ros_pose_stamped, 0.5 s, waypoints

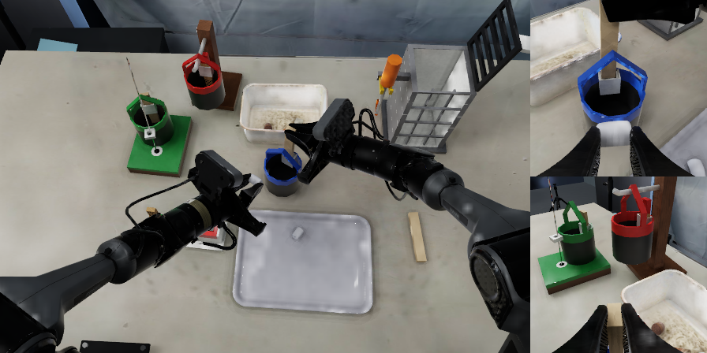R 423 -6 166, 48 82 -31, 86 -50 0, 9. L 334 67 127, 66 -54 -51, -63 -77 0, 20. Camera -3 4 850, 44 5 -90, 5 -100 -3
right_pose: {position: {x: 0.4230, y: -0.0061, z: 0.1663}, orientation: {x: -0.701, y: -0.404, z: -0.511, w: 0.291}}
right_gripper: {position: 0.0089}
left_pose: {position: {x: 0.3343, y: 0.0666, z: 0.1274}, orientation: {x: 0.819, y: -0.292, z: 0.465, w: 0.166}}
left_gripper: {position: 0.0203}

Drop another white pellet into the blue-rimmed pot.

right_pose: {position: {x: 0.4230, y: -0.0061, z: 0.1563}, orientation: {x: -0.708, y: -0.403, z: -0.501, w: 0.292}}
right_gripper: {position: 0.0000}
left_pose: {position: {x: 0.3344, y: 0.0646, z: 0.1294}, orientation: {x: 0.817, y: -0.292, z: 0.469, w: 0.167}}
left_gripper: {position: 0.0150}
